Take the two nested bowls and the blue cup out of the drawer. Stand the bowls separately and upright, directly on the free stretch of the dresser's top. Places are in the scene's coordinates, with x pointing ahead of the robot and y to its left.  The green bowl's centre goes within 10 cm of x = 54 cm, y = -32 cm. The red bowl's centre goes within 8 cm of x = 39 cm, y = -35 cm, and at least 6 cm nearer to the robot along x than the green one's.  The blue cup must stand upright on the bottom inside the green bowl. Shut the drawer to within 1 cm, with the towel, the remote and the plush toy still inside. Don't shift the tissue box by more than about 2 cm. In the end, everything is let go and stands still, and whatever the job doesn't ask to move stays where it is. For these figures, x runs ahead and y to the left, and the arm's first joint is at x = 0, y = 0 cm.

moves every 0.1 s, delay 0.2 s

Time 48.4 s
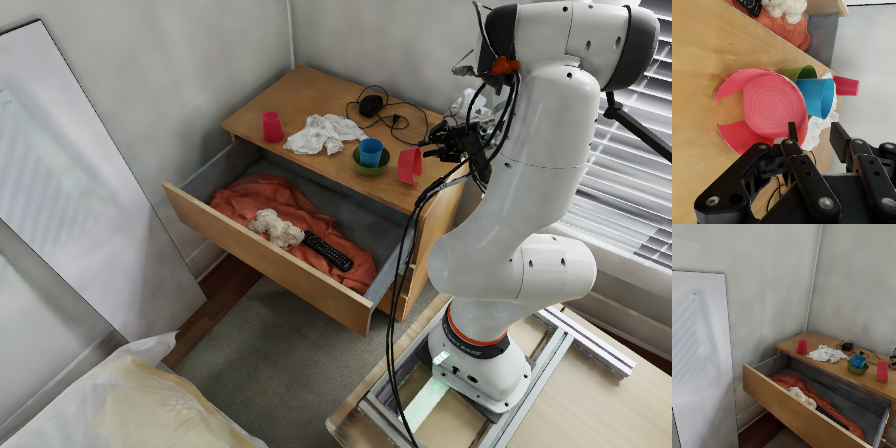C551 R560691473420553527449415517038e577567383

R492515507
R498510506
R501506505500501498462
R501504504500501498462
R501504503500501498465
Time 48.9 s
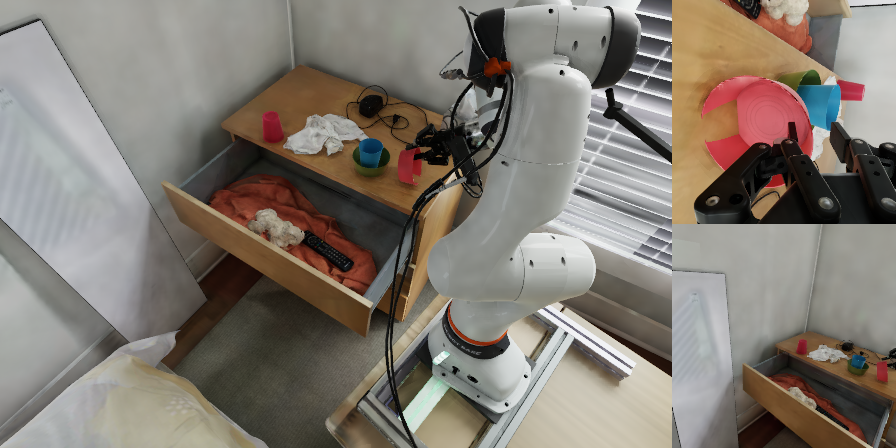C551 R555695474420554526449416518035e575569386

R501504503500501498475
R500504502500501498484
R500503502500501499493
R500502500
R501502499
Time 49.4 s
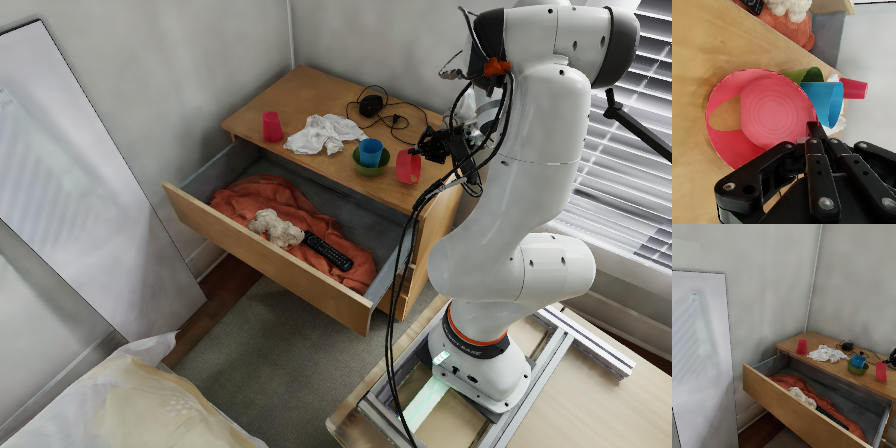C551 R555695475421555527448416518002e575569386

R501502499
R501502499
R501502499
R501502499
R501502499
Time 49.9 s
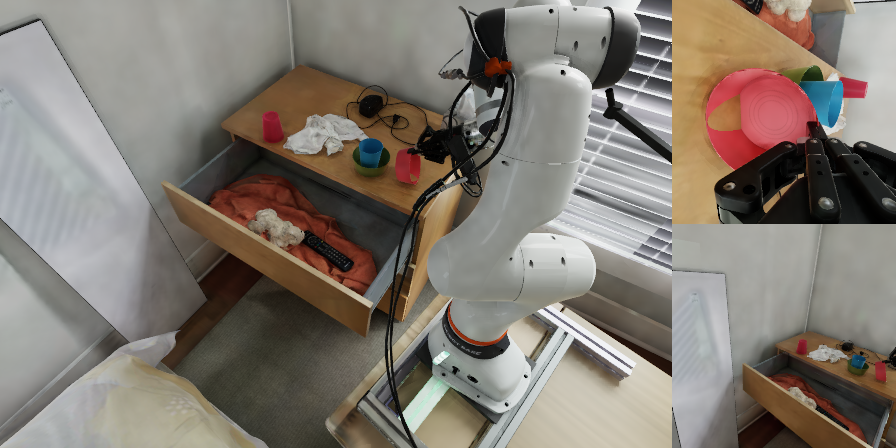C551 R555695475421555527448416518002e575568385

R500488498
R499473497
R498472496499498494498
R495471493498496490498
R491475489497495486498
R488478487497494484498
R487482484497494483498
R488485483497493483498
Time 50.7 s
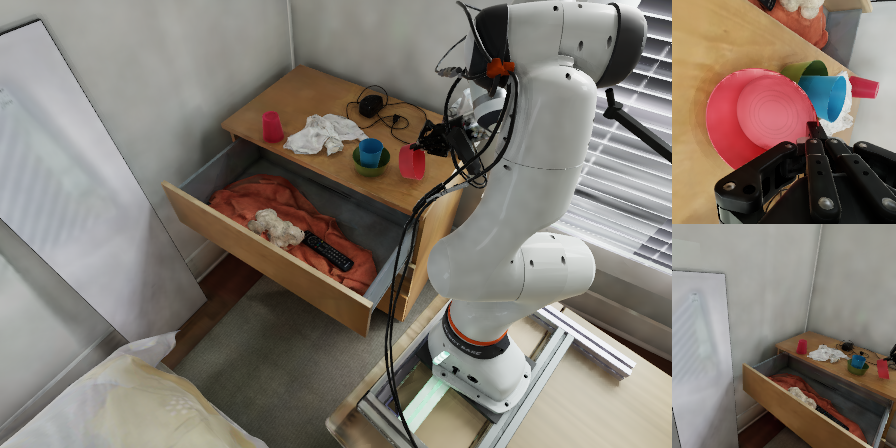C551 R556692476429565525437424517002e573565381

R489486483496494483498
R490488483496494483498
R491488483496494483498
R491489483497494482498
R491489483497494482498
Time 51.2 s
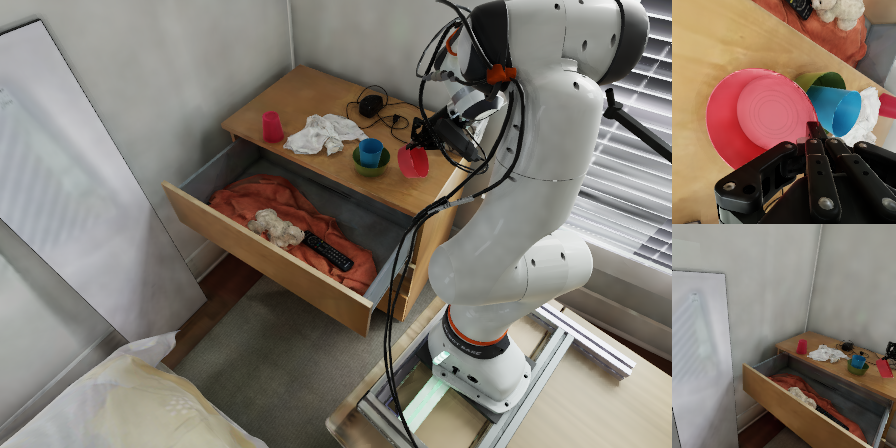C551 R554691474445581518419442514002e568562375

R491489482497495482498
R492490482496495483498
R493490482496495483498
R494491482496495483498
R495492482496495482498
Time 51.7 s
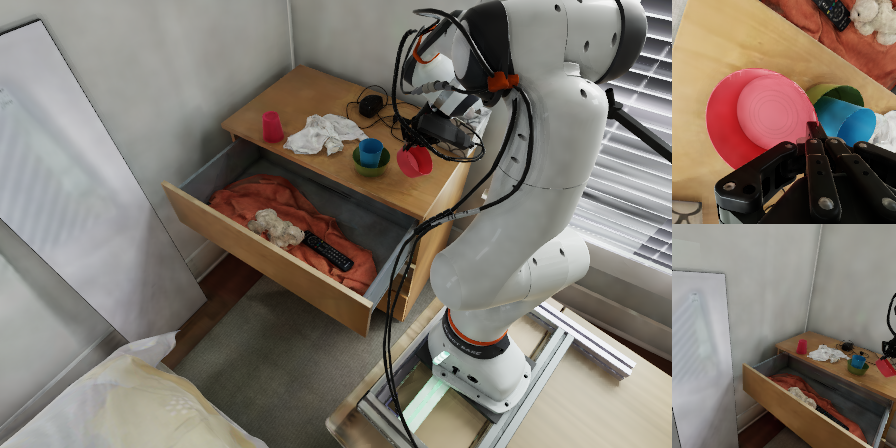C551 R551691472465593512407464509002e565560371

R496492482496495482498
R497493482496496482498
R499493483497496482498
R501493483497496481498
R502493483497496481498
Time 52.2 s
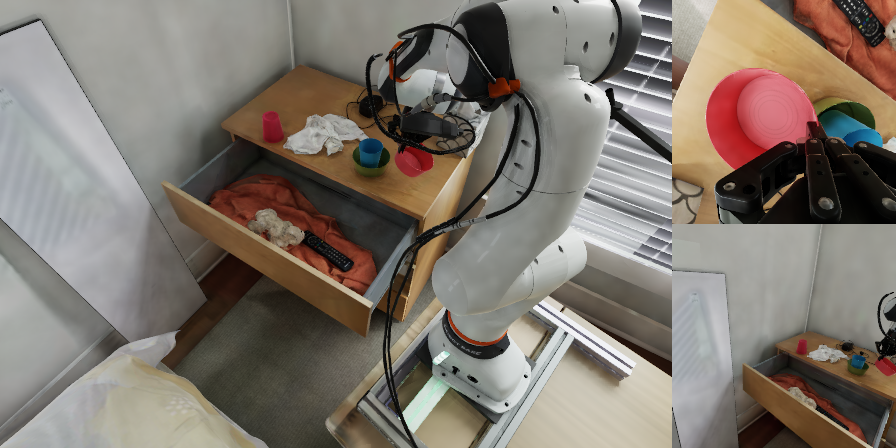C551 R548690470487599507401487502002e562559368

R503493483496497481498
R504493483495497480498
R506493482495497480498
R507491485495497479498
R509491487495498478498
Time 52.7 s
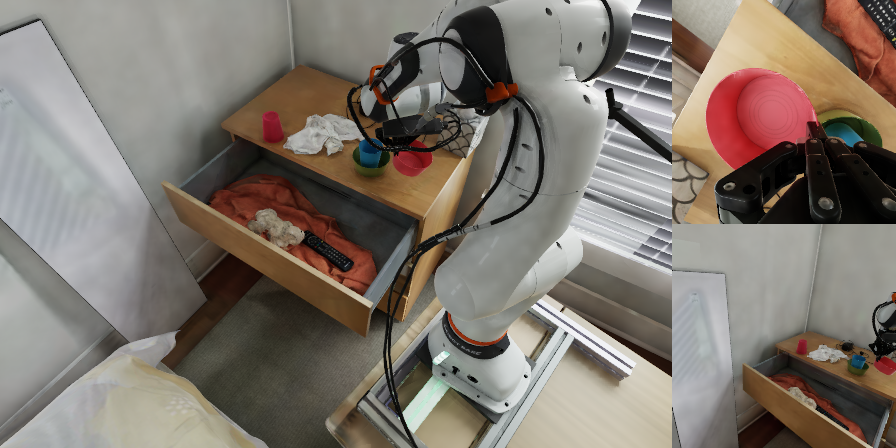C551 R544691467508599506401509494002e559559367

R511491491495500483498
R514492495496501488498
R517493498497502491498
R519494499497503493498
R518494498497503493498
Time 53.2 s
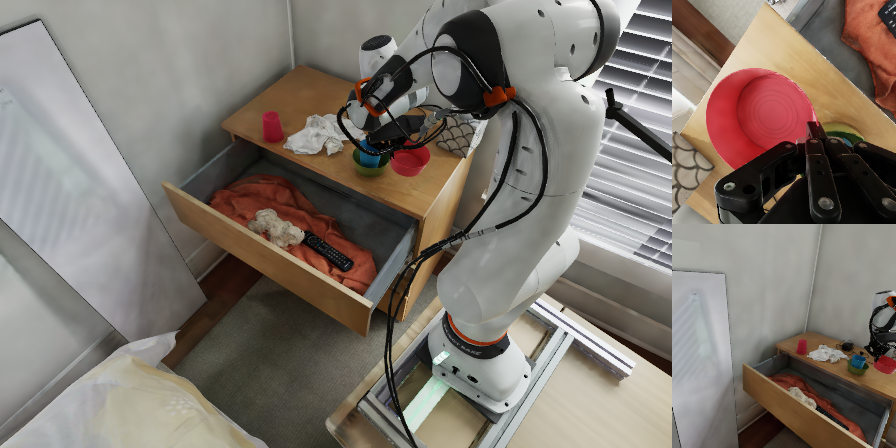C551 R542690464521598505403522490002e557559367

R516494497497503494498
R513495497497502495498
R509497496498502496498
R505499496498501497498
R502501497
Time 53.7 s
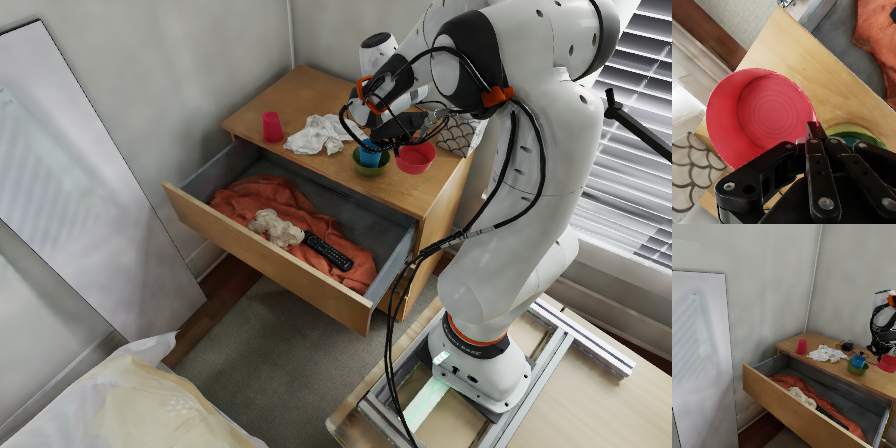C551 R546688464526597503404526491002e557559367

R500501498
hold
hold
hold
hold
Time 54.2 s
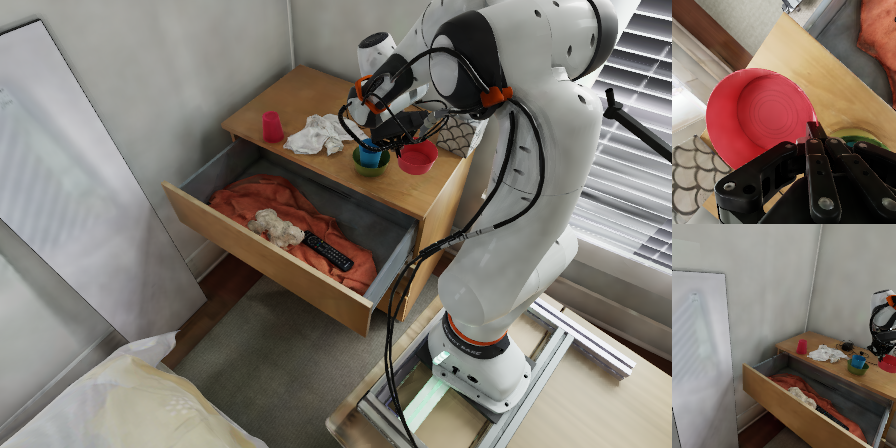C551 R547688464528596502404528492002e555560369

R500514501497500499498
R499529502494500498498
R499541503494500498498
R497549504495500499498
R496551504
R493551505
R493540504501500503498
R493530504501500504498
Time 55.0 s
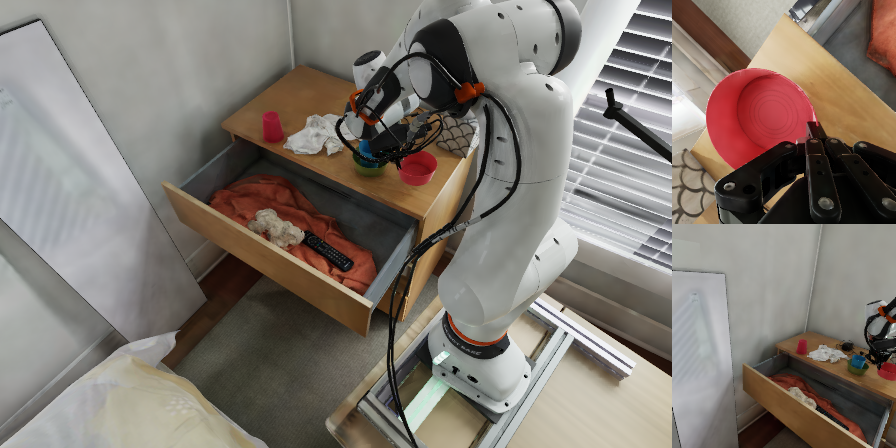C551 R548703463532595496406532489002e551565376

R493519504502501504498
R493512504502501504498
R493508503502501504498
R493507503501501504498
R493506502501501504524
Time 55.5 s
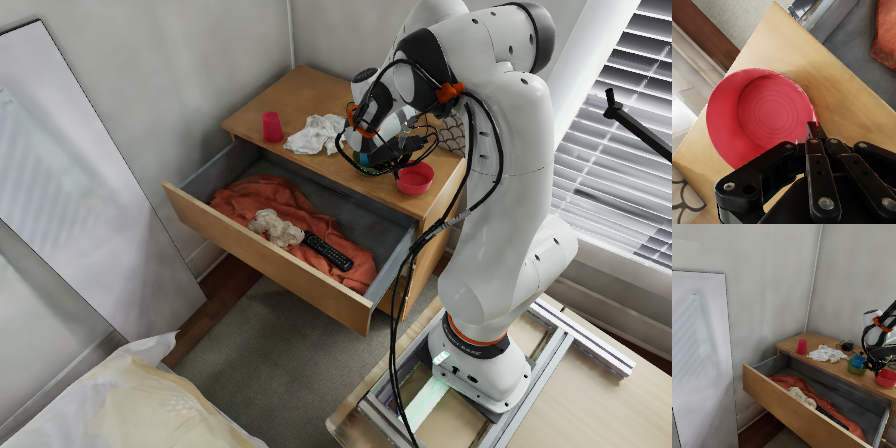C551 R548711464533594496406532489002e547569381

R493505502501501504524
R493505502501501504522
R493504501501501504513
R494504501501501504500
R495504500501501504500
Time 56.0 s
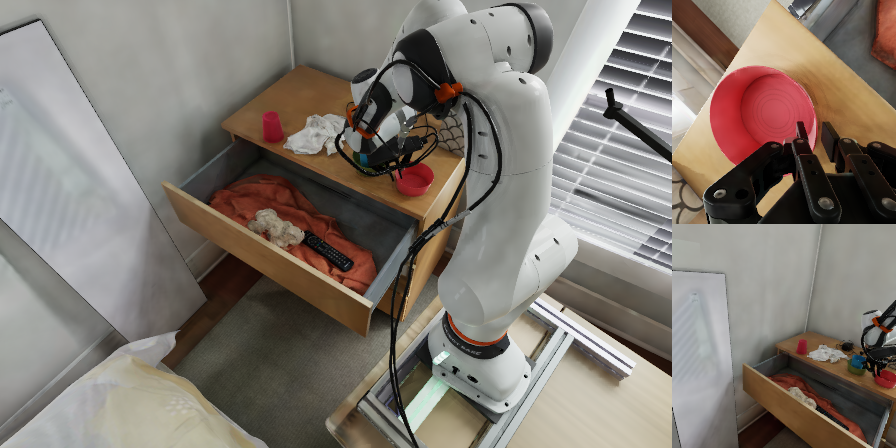C551 R548711464532594496406532489026e547569381

R497503500501500503500
R499502499
R500501498
R501500497
R501500497
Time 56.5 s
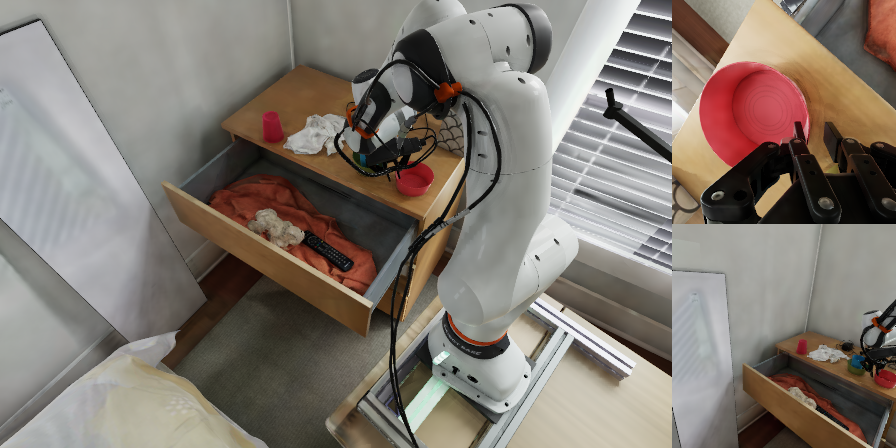C551 R546712465530595497405529491026e547570382

R501499497
R497487497499499500505
R493474496499499500505
R491460496500500500511
R491449494499500500507
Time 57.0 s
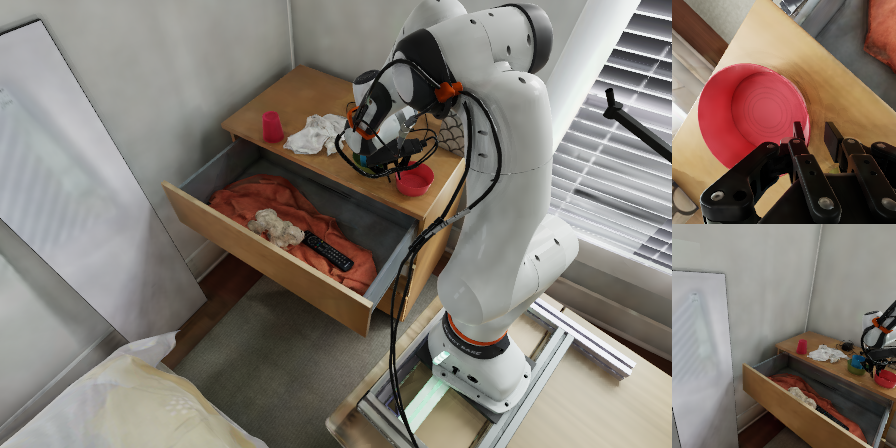C551 R546712465529596498405529490031e548568381

R493439492499501499518
R496434492498500499512
R498449492498500499510
R500466493
R501482493
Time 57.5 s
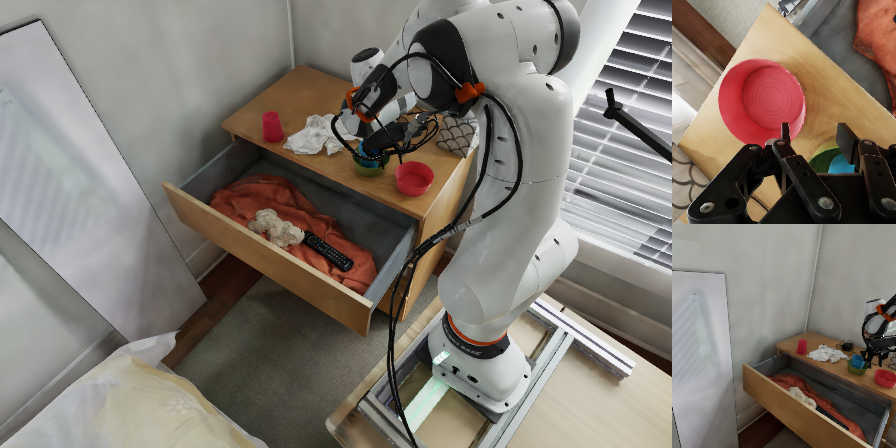C551 R543695465527596499404527490050e552563374

R502493493498501497500
R502497493498501497500
R501497495
R501496498
R502496500
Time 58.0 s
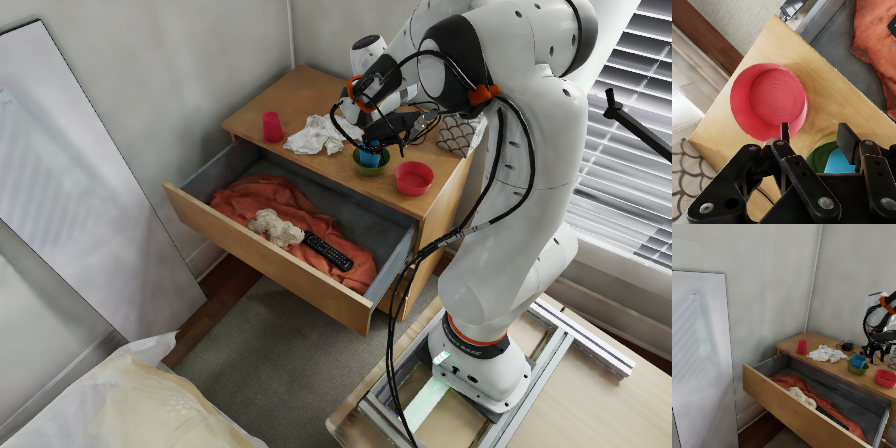C551 R543691463528596497405528489050e553561371

R503496502
R502496503
R501497502
R500498502
hold
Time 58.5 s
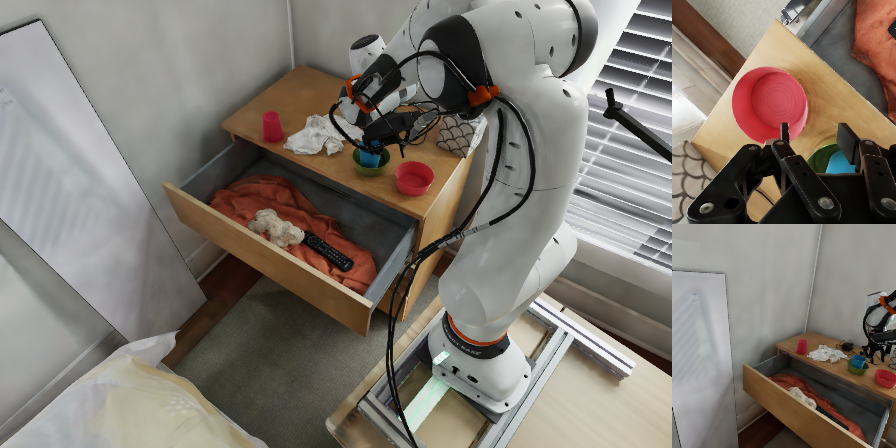C551 R543690463529596497405528490050e553561370

hold
hold
hold
hold
R487504494501502501494
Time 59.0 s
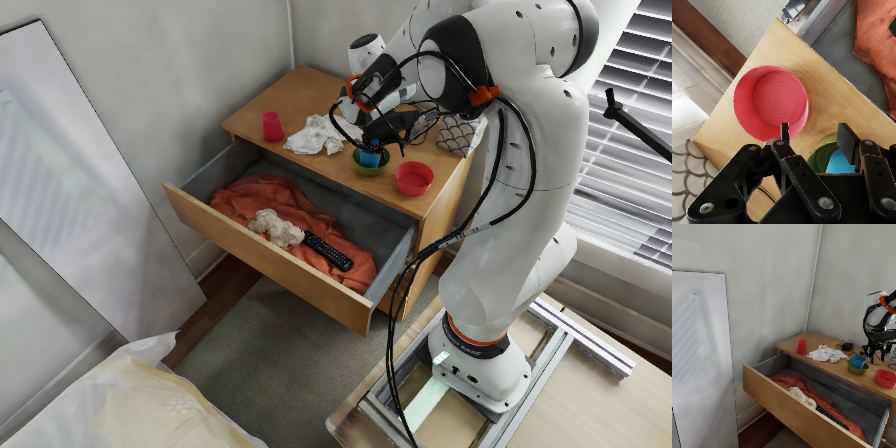C551 R543690463529596497405529490050e553561370

R474507487503504501494
R462511480505506501500
R466511481505505501500
R465513479506505502495
R465513479507506503495
